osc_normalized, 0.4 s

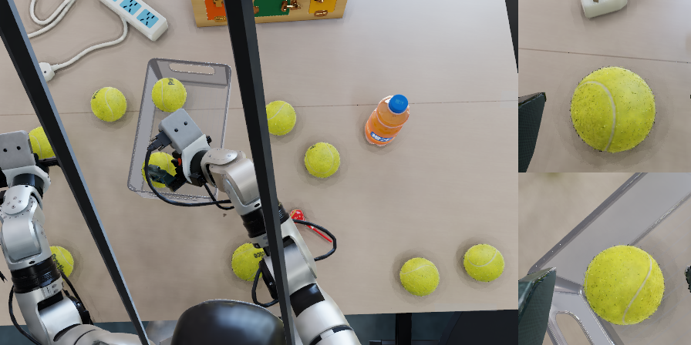R 322 178 97, 22 75 -63, 76 -54 -37, 71. L 320 409 81, 80 30 -53, 32 -95 -5, 82. Camera 98 -16 932, 25 3 -97, 13 -99 0

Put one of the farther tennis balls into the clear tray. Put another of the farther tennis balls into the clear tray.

[0.017, -0.033, 0.045, 0.012, -0.021, 0.021, -0.70, 0.002, -0.001, 0.001, 0.000, 0.000, 0.000, -1.00]
